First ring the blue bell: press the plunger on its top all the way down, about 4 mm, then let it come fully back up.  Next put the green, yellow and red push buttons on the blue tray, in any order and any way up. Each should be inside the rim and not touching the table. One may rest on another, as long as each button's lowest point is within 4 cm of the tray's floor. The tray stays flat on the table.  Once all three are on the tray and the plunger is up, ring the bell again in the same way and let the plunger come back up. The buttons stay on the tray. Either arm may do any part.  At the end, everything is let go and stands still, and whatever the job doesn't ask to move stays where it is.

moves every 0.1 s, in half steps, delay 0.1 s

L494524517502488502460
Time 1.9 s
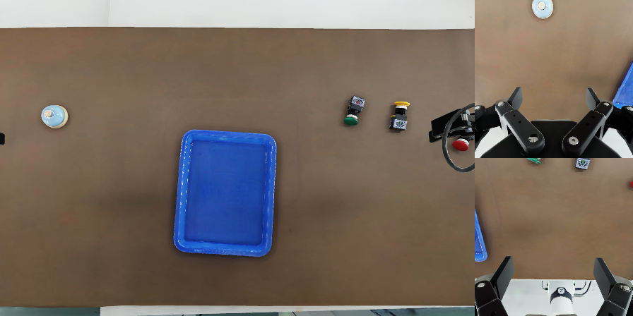C584 R599635268498599489600502499087e604580158 L385641266503599490599498513087e397581154

L488550532502476502460
L490548530502478502460
L484562536502476502460
L483568542504474501460
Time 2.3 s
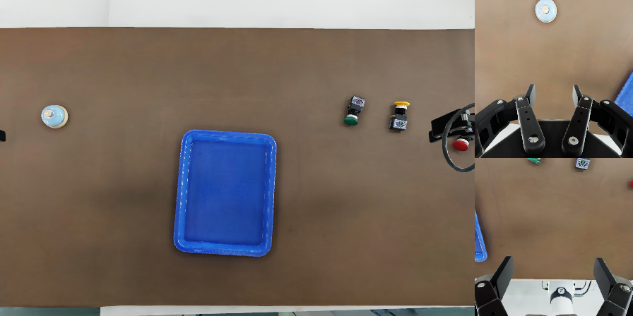C584 R599635268498599489600502499087e604580158 L384646270503600491598499521051e396582157

L480572547504472503460
L480578547504472503467
L480582549504470503483
L480578549504472503493
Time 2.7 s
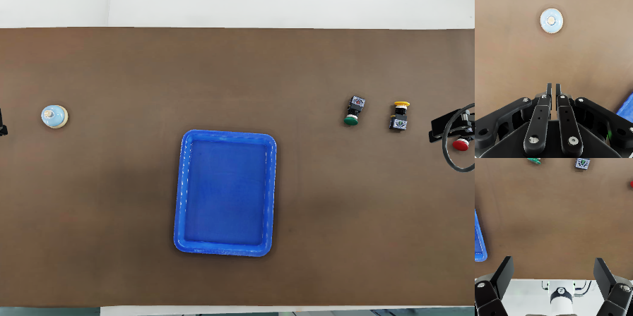C584 R599635268498599489600502499087e604580158 L382655275503600493595499532008e396583161

L478578549504470503500
L476578551504470503500
L476576549504470503500
L478578551504472503500
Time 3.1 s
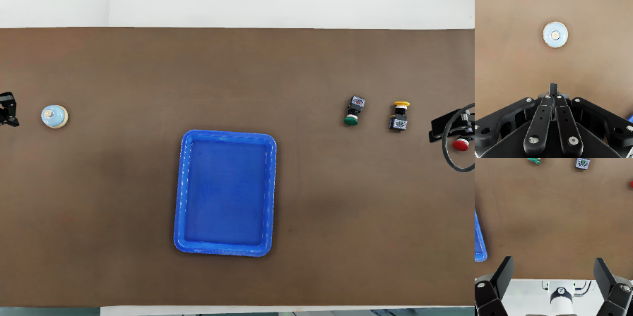C584 R599635268498599489600502499087e604580158 L379669284502600496589500546000e395587168

L478576551504472503500
L480570549504472503500
L483550538502478502500
L484540536502482502500
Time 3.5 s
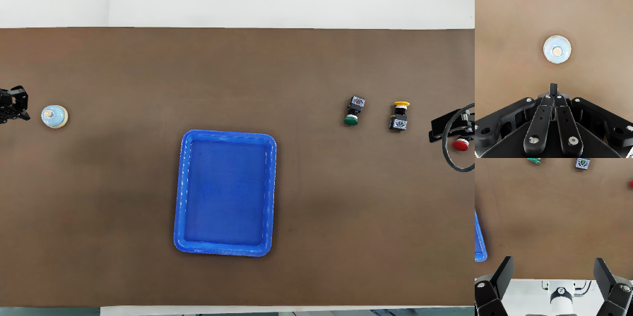C584 R599635268498599489600502499087e604580158 L376681290502600497582500558000e394590174

L486530536504484501500
L489526538504484501500
L490524533504486501500
L492522531502488502500
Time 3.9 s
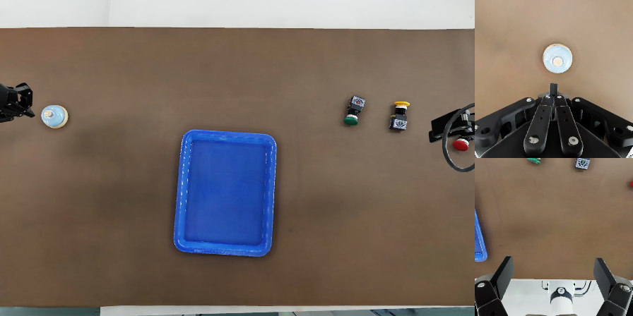C584 R599635268498599489600502499087e604580158 L375686293501600498578500563000e394592178

L494518529502490502500
L493514527502490502500
L493514527502492502500
L493514525504492501500
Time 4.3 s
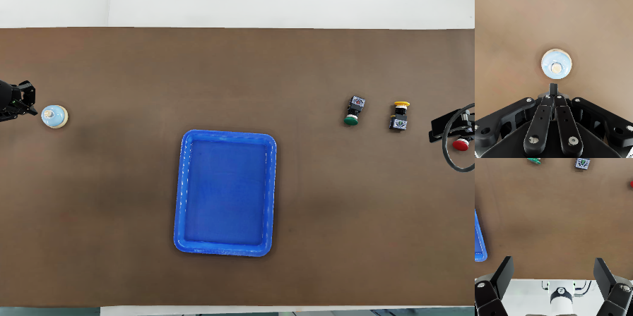C584 R599635268498599489600502499087e604580158 L374690295501600498575501566000e393594180

L495512525504492501500
L497508521502494502500
L498502516
L498498516
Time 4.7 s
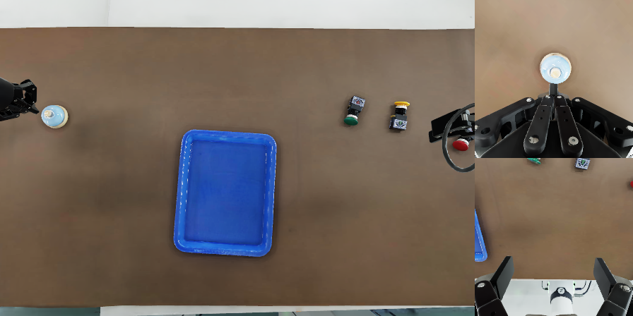C584 R599635268498599489600502499087e604580158 L373692297500600499573500568000e393595182

L498498514
L498498512
L499498510
L501500508
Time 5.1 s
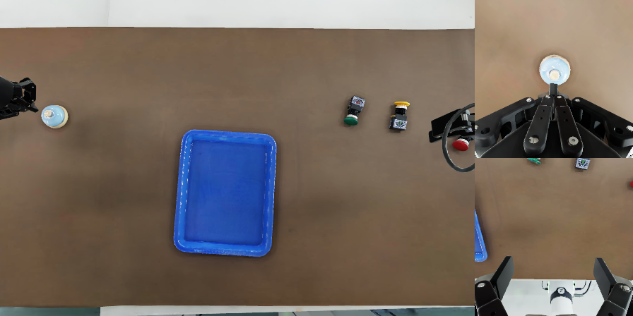C584 R599635268498599489600502499087e604580158 L373692298500600499573500569000e393596182

L502500504
hold
hold
hold
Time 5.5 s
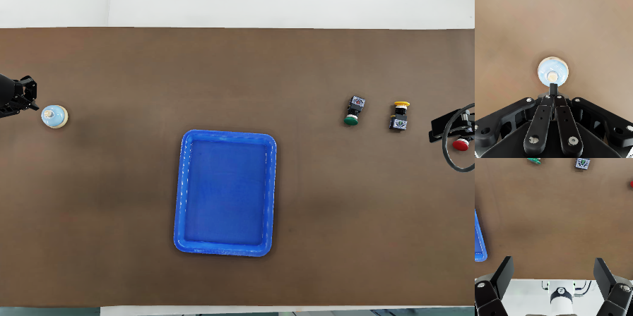C584 R599635268498599489600502499087e604580158 L373692299499600500572501569000e393597184

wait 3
L496518500
L492536501
L492556501
L492564503
L495554505
L496548500
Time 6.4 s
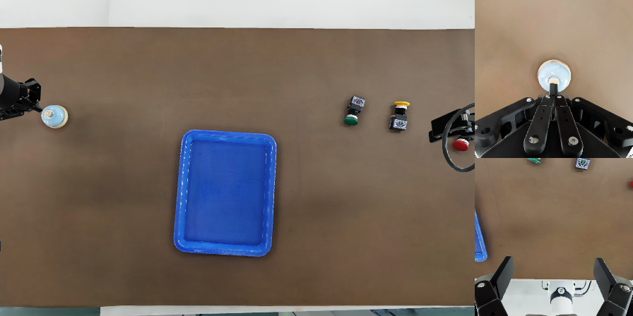C584 R599635268498599489600502499087e604580158 L372698299500600498572501570000e393598186

L498538498
L498532496
L499530494
L499528494
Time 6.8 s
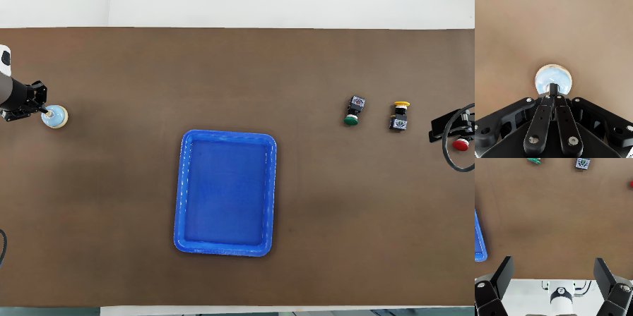C584 R599635268498599489600502499087e604580158 L372704300499600498572502570000e393600188

L499526494
L499524494
L499530494
L499534494
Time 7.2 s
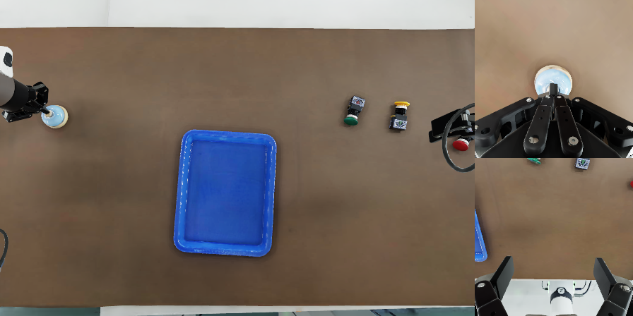C584 R599635268498599489600502499087e604580158 L372705300499600499572501570000e393600188

L499532494
L499530494
L499530494
L499530494
L499530494
L499530494
L499530494
L499530494
L499530494
L499530494
L499530494
L499530494
L499530494
L499530494
R500522516502506500500 L499506494
R500546530504512498500 L499482494
R500570548504516498500 L499458494
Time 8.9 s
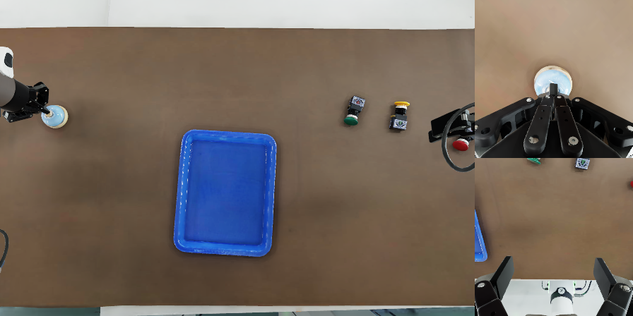C584 R599636269498599489600502498087e604580158 L372705300499600499572501570000e393600188

R501584556506518497500 L499432492
R501580554504516498500 L499420492
R503578554506516497500 L500432486
R503576554506516497500 L500450484
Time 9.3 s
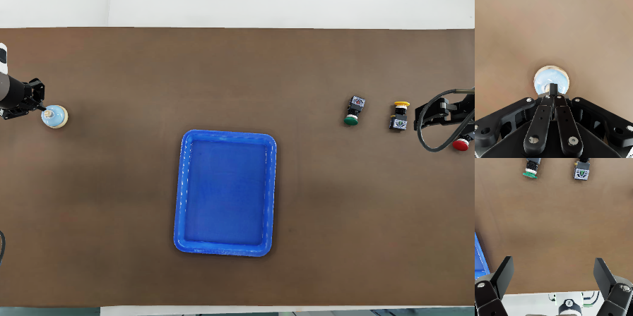C584 R599648276498600491600502490087e604582163 L372700301499600500572500570001e393599187

R502568550506516497500 L500468484
R502570552506516497500 L500478484
R503574556506516497500 L500480484
R502570552506514497500 L498480486
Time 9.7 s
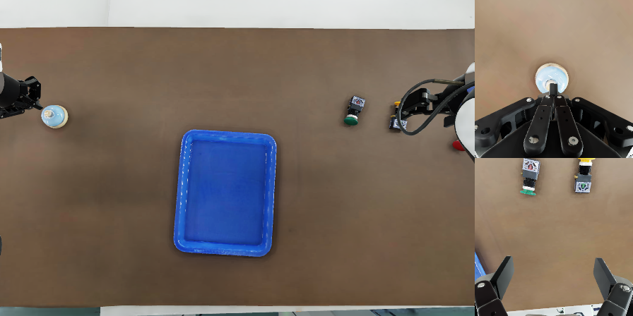C584 R599657282497600493599501484087e604584168 L372697301500600500572500570000e393599186

R505572554505516495500 L499482490
R505574556505516495500 L497488494
R505568554505516495500 L498496496
R505570558507516495500 L498504498
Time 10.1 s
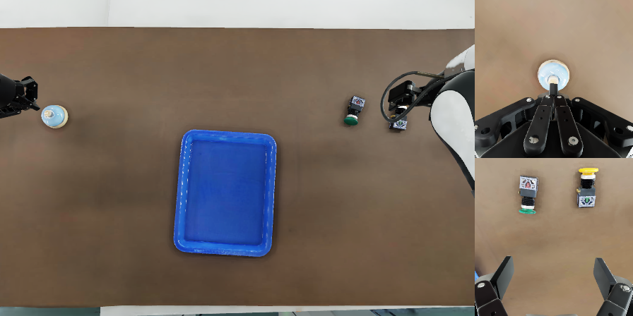C584 R599670290497600495597501475087e604587175 L372694299500600500572500569000e393597185

R505568560507514495500 L500506498
R505562558505514493500 L500506498
R506544546505510493500 L502506498
R505536544505508493500 L502506500
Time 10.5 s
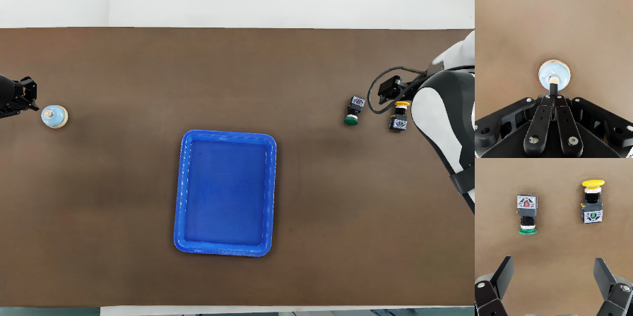C584 R599681296497600497595502469087e604591181 L372694299500600500572500569001e393597184

R505528542505508495500 L500504500
R505524538505508495500
R504524536505508495500
R504522534505506495500
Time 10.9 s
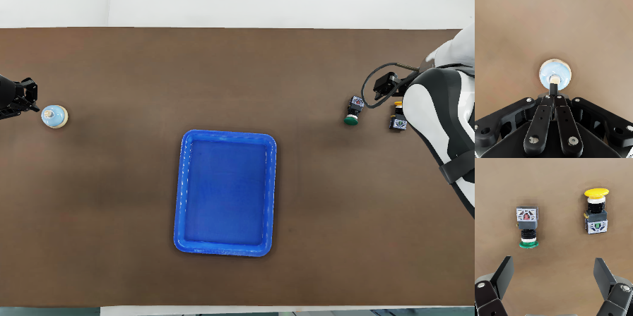C584 R599686300498600498594501466087e604594184 L372695299500600499572501569001e393597184

R504518530503506494500
R504516530503504494500
R504514530503504494500
R504516530505504495500
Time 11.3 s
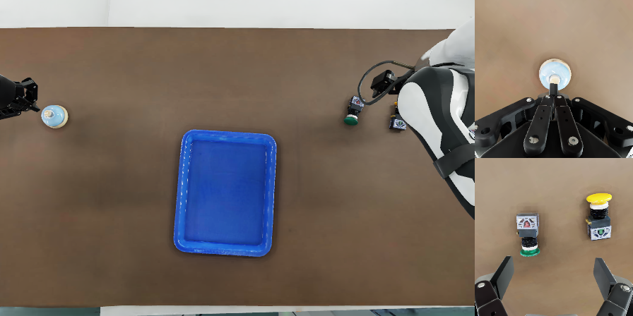C584 R599689302498600498593501464087e603595186 L372695299500600499572501569001e393597184

R505512526505504495500
R505508522503504496500
R504504518503502496500
R504500518503502496500
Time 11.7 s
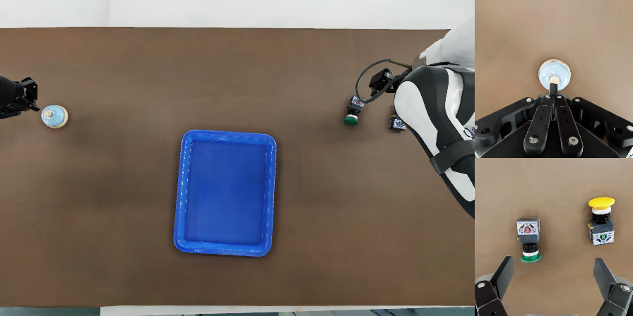C584 R599691303498600498593501463087e603597188 L372695299500600500572500569001e393597184

R504498516503502496500
R504498516503502496500
R504500514
R501502510
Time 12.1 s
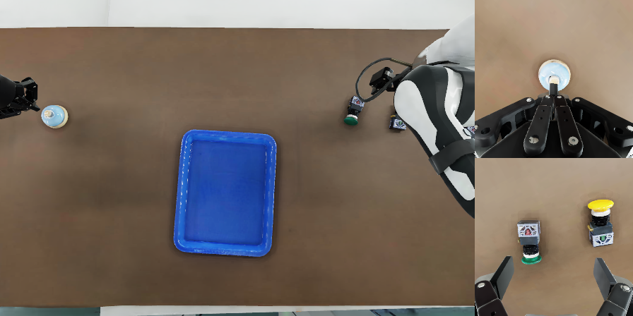C584 R600690304499600499592501462087e603597188 L372695299500600500572500569001e393597184

R501502506
hold
hold
hold
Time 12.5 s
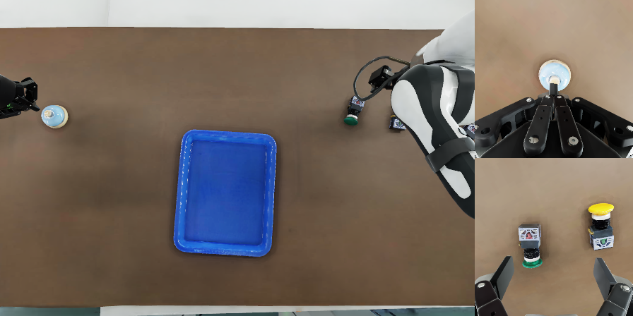C584 R600691305500600500592500462087e602598189 L372695299500600500572500569001e393597184

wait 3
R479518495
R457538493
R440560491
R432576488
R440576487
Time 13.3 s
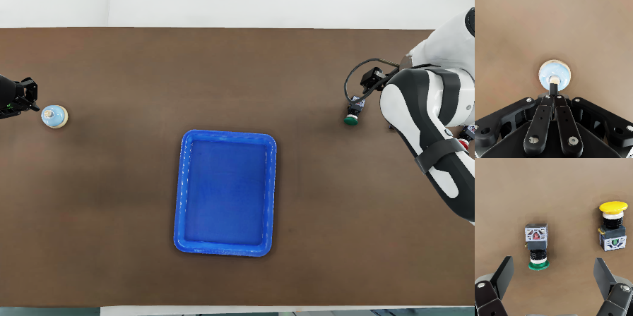C584 R594695305500600500592500461087e601599190 L372695299500600500572500569001e393597184

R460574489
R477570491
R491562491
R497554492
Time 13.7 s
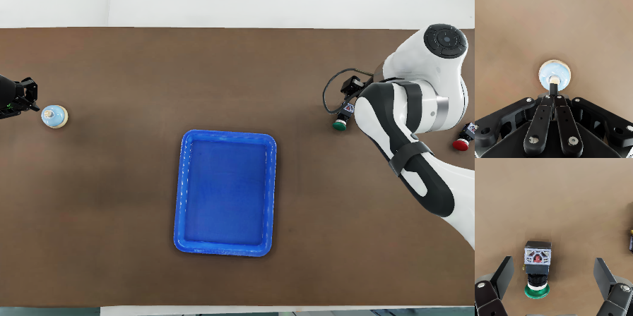C584 R588705305500600500592500462087e598601192 L372695299500600500572500569001e393597184

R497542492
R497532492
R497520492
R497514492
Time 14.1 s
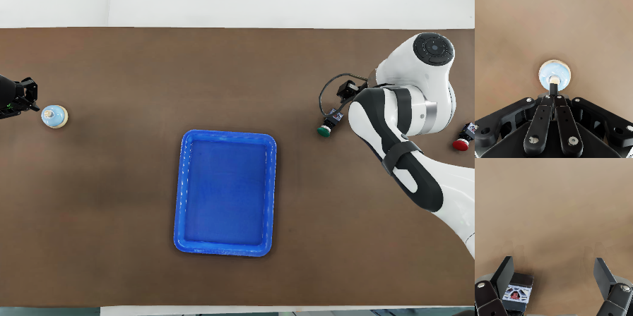C584 R588713305500600500592500462087e598603194 L372695299500600500572500569001e393597184

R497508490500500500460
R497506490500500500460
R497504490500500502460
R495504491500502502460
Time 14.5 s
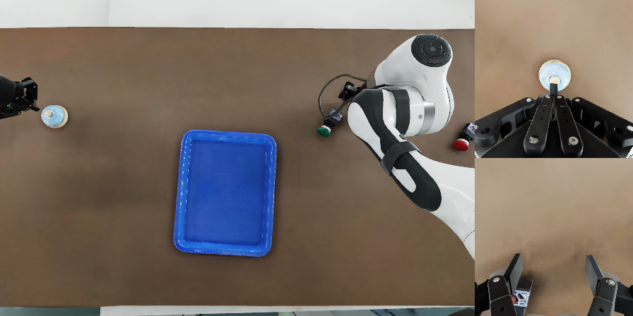C584 R588714305501600500592499462064e598604195 L372695299500600500572500569001e393597184

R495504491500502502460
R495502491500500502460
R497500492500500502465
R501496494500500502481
